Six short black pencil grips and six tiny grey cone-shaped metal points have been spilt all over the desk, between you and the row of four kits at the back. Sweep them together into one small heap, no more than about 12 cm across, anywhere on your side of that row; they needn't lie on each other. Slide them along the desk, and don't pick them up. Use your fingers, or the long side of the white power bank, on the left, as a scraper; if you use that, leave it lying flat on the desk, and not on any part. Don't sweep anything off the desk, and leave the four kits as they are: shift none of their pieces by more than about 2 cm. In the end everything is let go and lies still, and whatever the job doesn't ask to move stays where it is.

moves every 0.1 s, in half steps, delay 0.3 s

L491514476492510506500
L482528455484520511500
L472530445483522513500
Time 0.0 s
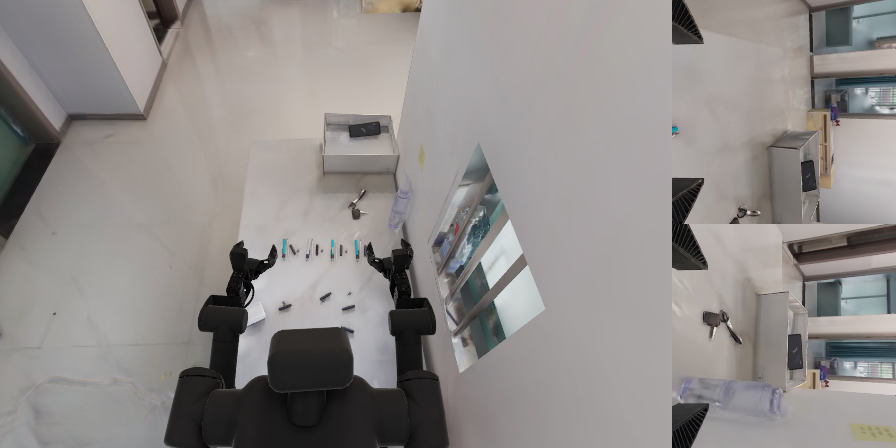C556 R545774422488524596599500512108e551774276 L434779423516527595599499483108e417775280

L474530445485522515500e409474476
L474532445485522515500e409468478
L471536443483524515500
L473532443483524515500
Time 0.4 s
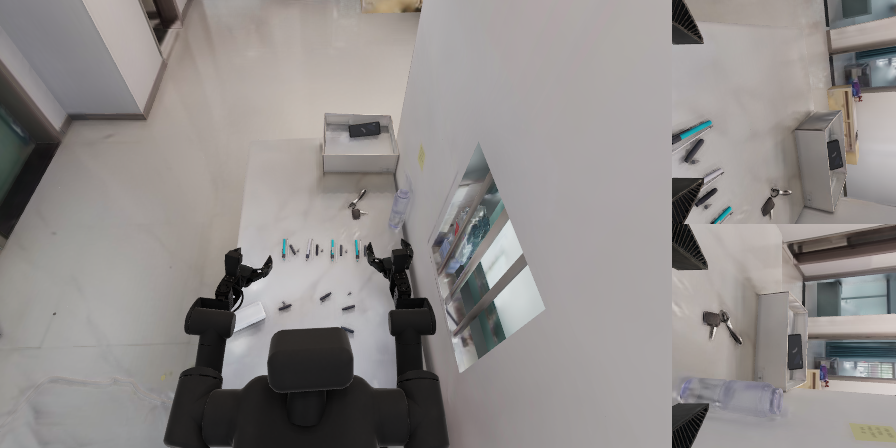C556 R545774422488524596599500512108e551774276 L431784415527538588595503469108e407772277

L471532443483522515500
L475532443483522513500
L473532443483522513500
L474532445483524515495
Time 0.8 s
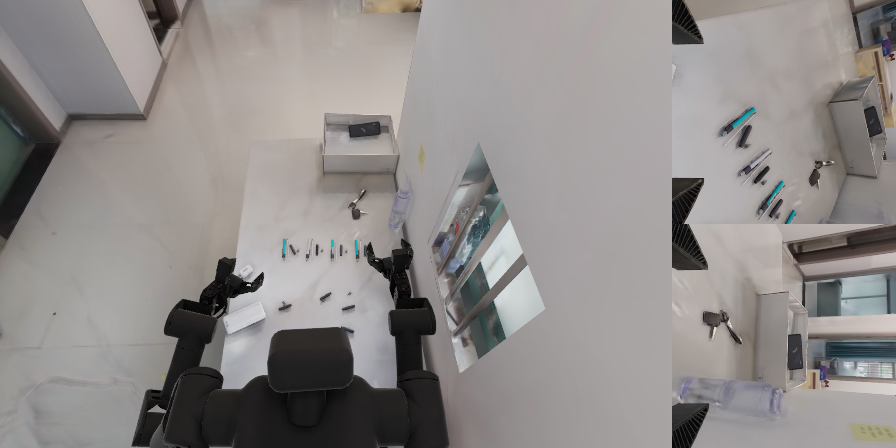C556 R545774422488524596599500512108e551774276 L426791402539553575586508450108e389764272

L474534445483524515495
L474536445483522515494
L473536443481522515500
L475534443483524513500
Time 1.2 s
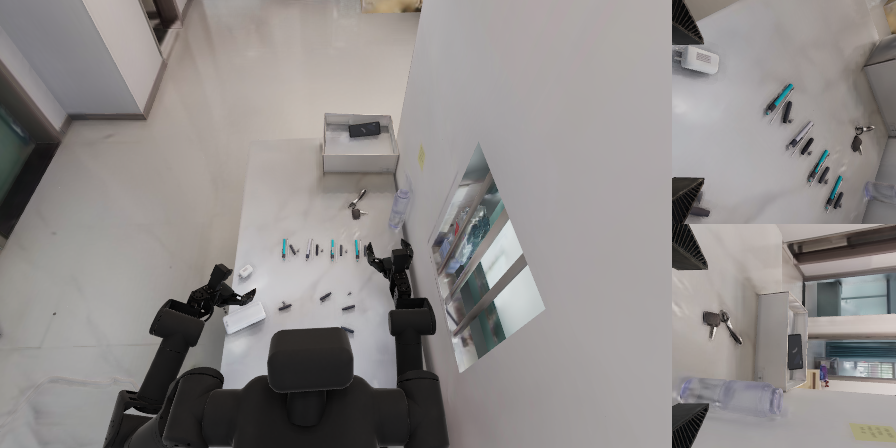C556 R545774422488524596599500512108e551774276 L422797391544564562577508437107e378756271

L475536443483524513500
L476538445483520513500
L480530455487518513500
L484524463488514509500
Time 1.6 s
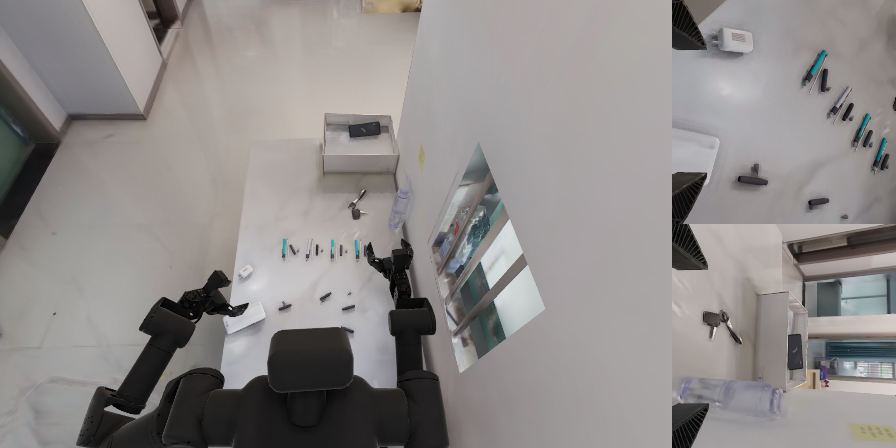C556 R545774422488524596599500512108e551774276 L417804379547577544562506422102e368746270

L489516476492508504500
L491514480494506504500
L491514480494508504500
L491514480492508504500
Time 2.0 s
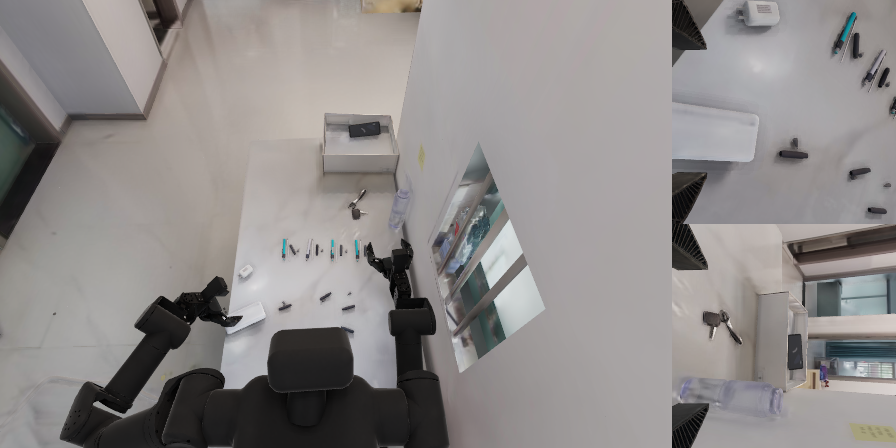C556 R545774422488524596599500512108e551774276 L414808372547582534554504416102e364740271

L491514482494506504500
L493510486496504504500
L493510486496504504500
L495510484494506504500
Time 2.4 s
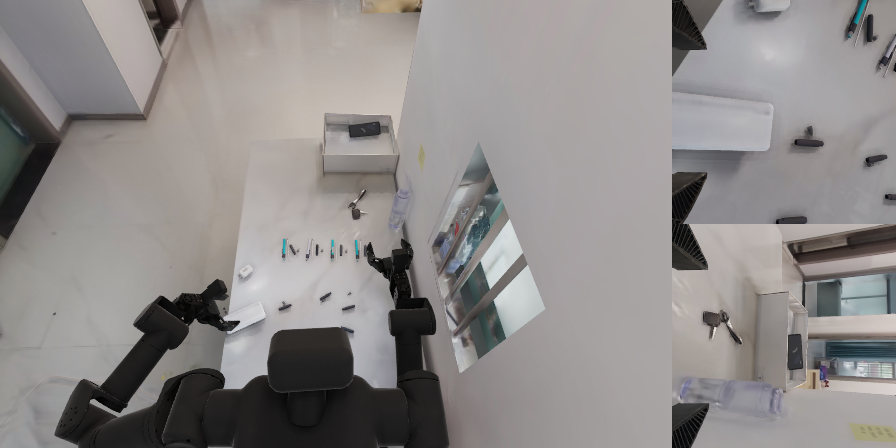C556 R545774422488524596599500512108e551774276 L413810368546585527549502413102e362737272

L497508486494506502500
L496504494
hold
hold
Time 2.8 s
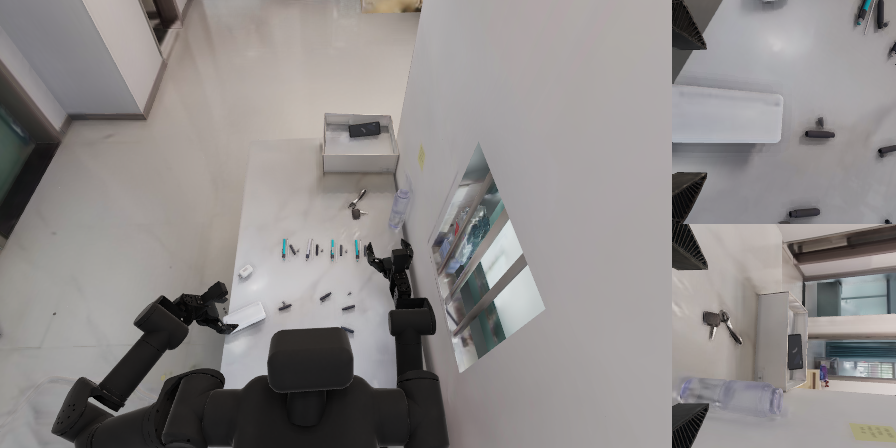C556 R545774422488524596599500512108e551774276 L412812365545586523546500411102e362736272

hold
L510528504500502500490
L520548509500506500490
L528550509500506500492
L520536509
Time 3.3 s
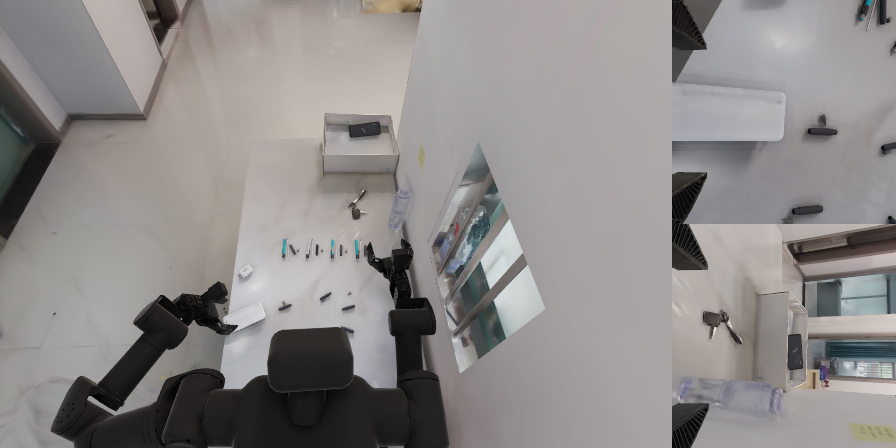C556 R545774422488524596599500512108e551774276 L412814366544587523545500411101e362736273

L518528509500502498489
L514524509500500500490
L512518507500500500492
L510514506
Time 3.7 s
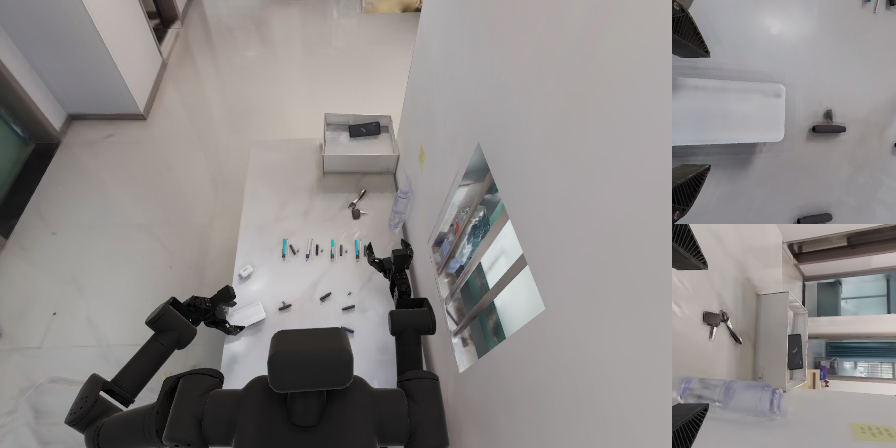C556 R545774422488524596599500512108e551774276 L416822367545587521543500410091e365741276

L506508504500500500467
L504504502500500500467
L502502504502500500475
L502502504502500500488
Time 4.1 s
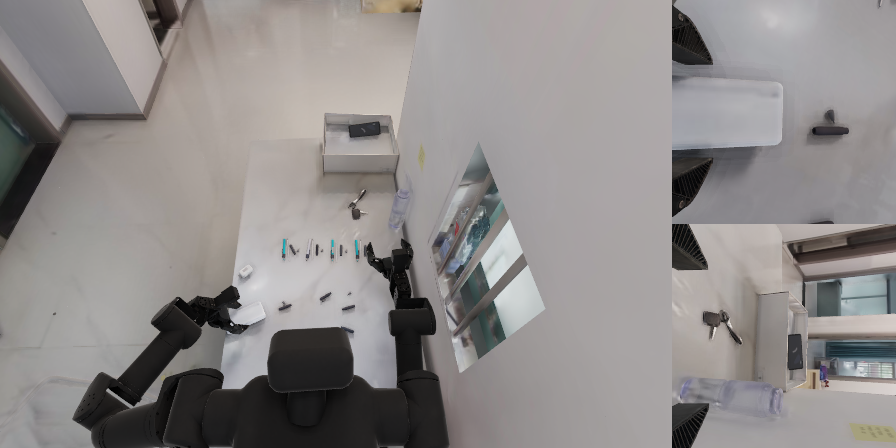C556 R545774422488524596599500512108e551774276 L418825368545587521543500410080e366743277

L500490502500500500488
L500478500500500500488
L502480502
L504486506
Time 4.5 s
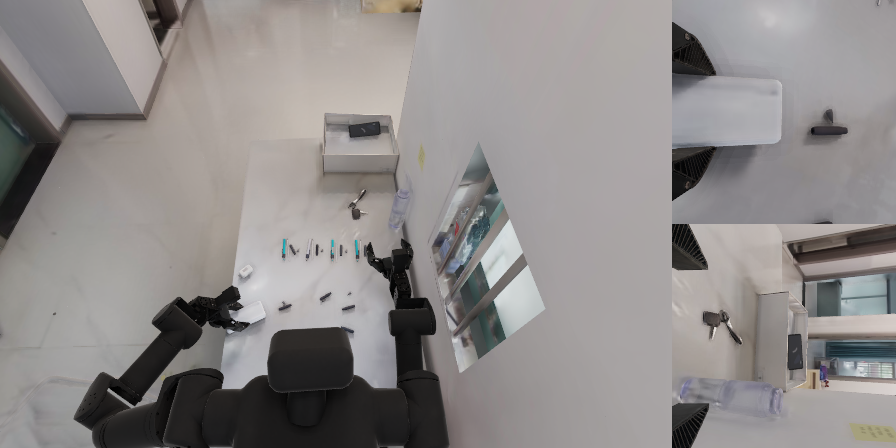C556 R545774422488524596599500512108e551774276 L418826368545587521542500409063e366743277

L502494504
L502494504
L502494504
L502494504
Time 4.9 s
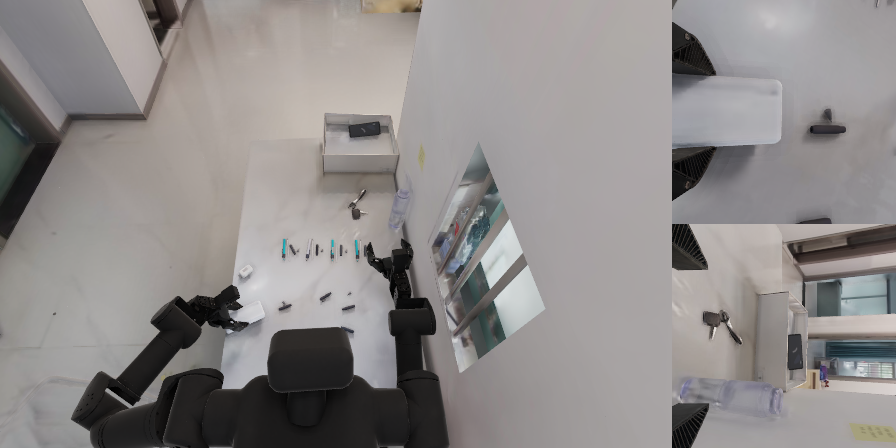C556 R545774422488524596599500512108e551774276 L418823368545587521542500409063e366742277

L502492506
L504492506
L504494504
L502494504
L502494504
L502496504
L502496504
L502496504
L502496504
L502496504
L502496504
L502496502
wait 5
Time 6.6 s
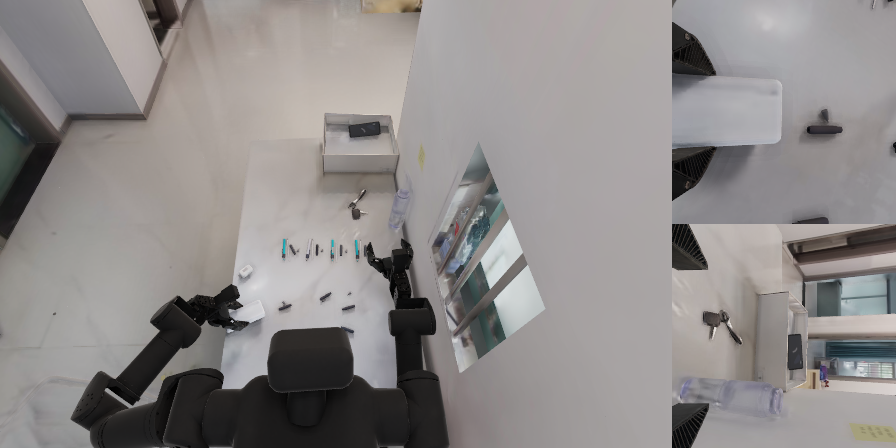C556 R545774422488524596599500512108e551774276 L418823368545587521542500409063e366742277

hold
L506482496
L512464489
L519472487502486500490
L523492481500472500490
L531502473498468498490
L531500477500466498490
L531498479500466498490
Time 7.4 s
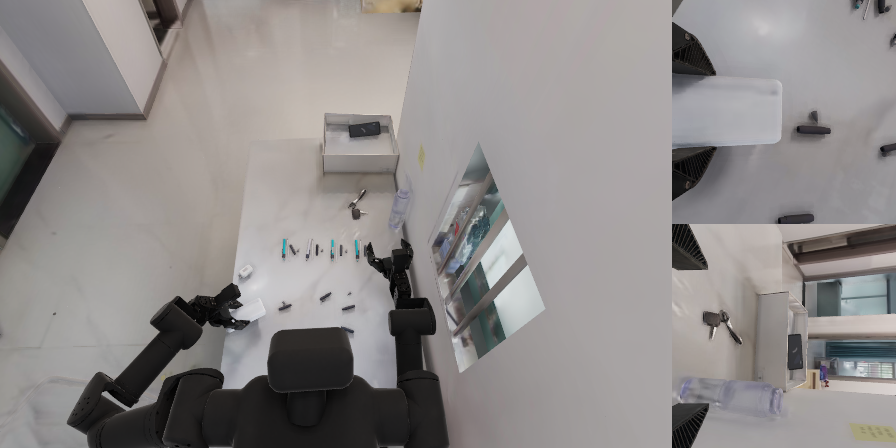C556 R545774422488524596599500512108e551774276 L420818366543587525549501413063e366743275

L533498476500468498490
L531498479502468498490
L531500479500468498490
L531500477500466498490
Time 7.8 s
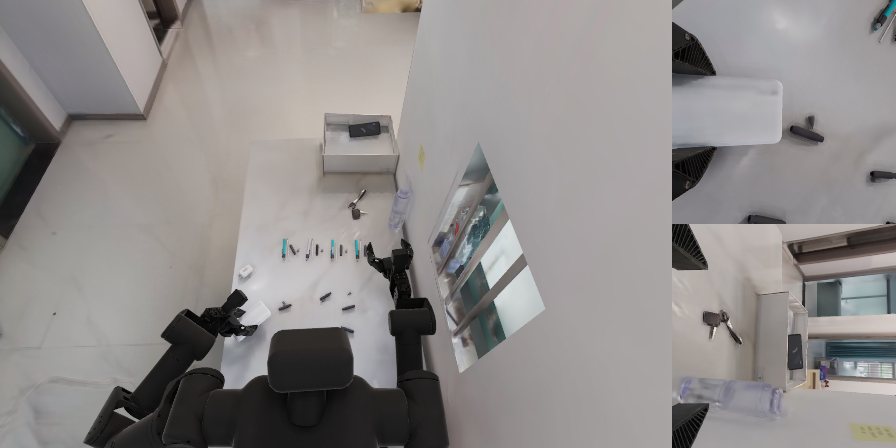C556 R545774422488524596599500512108e551774276 L425819362535587534570500428063e374752267

L531496481502466498490
L533498478500468498490
L531498479500468498490
L531520479498480498506
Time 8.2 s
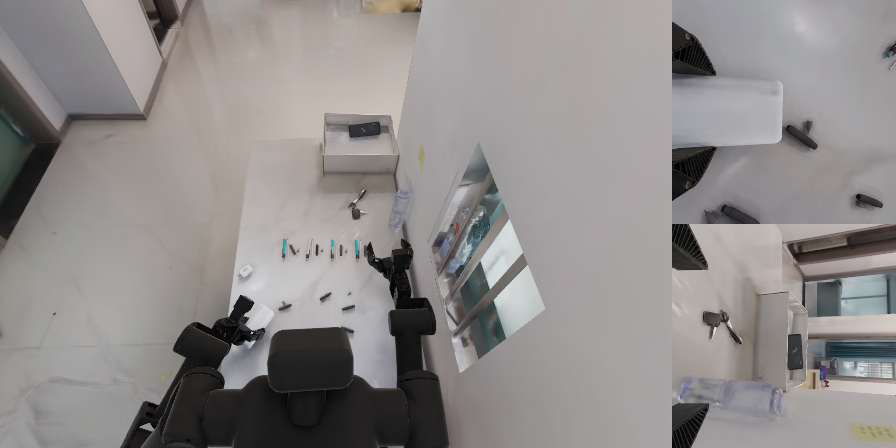C556 R545774422488524596599500512108e551774276 L431819357524587543587500451063e391764260

L523540479496494500500e509498482
L519538485498500500508e493494488
L513530487
L523516487498494500500
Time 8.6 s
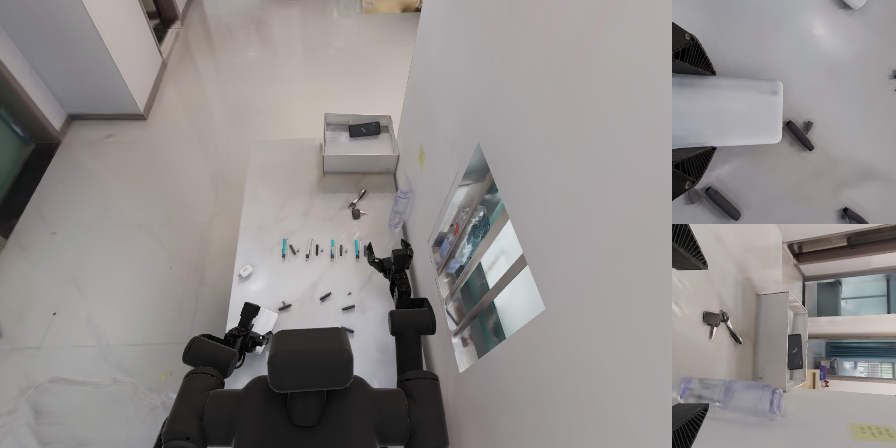C556 R545774422488524596599500512108e551774276 L436822354518586547593500464063e403768254

L533510482498492500500
L559506475498488498500
L573506473498484498500
L587504470496484494500
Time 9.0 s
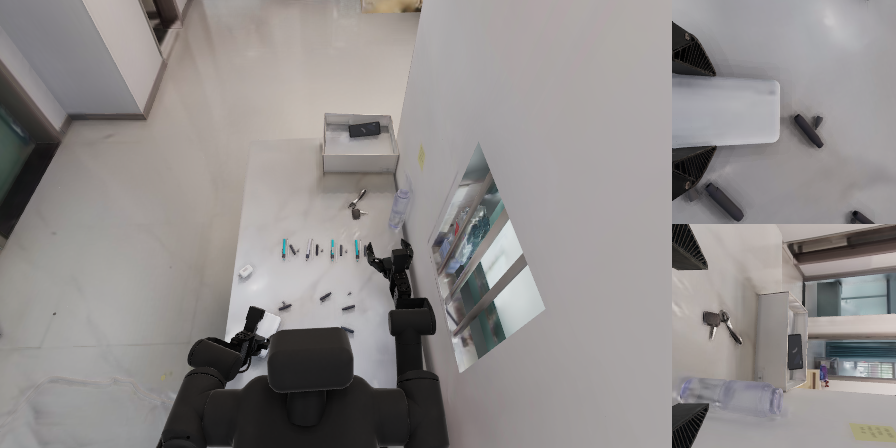C556 R545774422488524596599500512108e551774276 L439825352515586548595501468063e407769251

L583504474496482496500
L583504476498482496500e569496481
L587504480498484496500e540496490
L579506486498484498500
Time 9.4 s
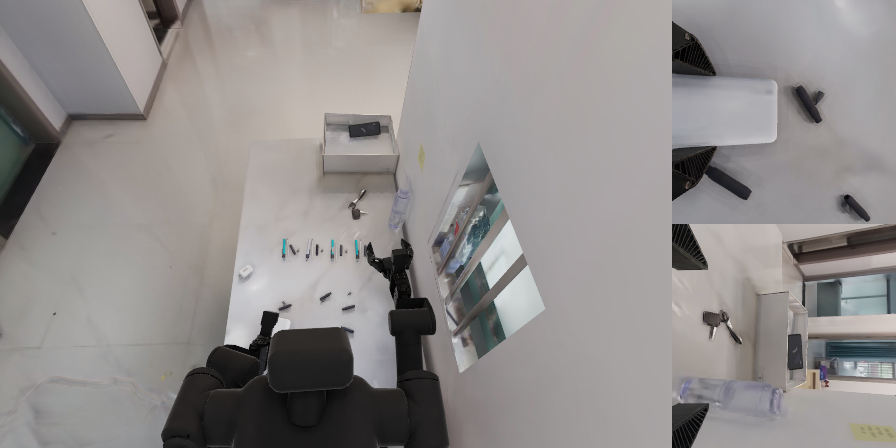C556 R545774422488524596599500512108e551774276 L452825348508586550598502482063e422770247

L581508486498484498500
L584506488498484498500
L586506490498486498500
L588506496498486498500
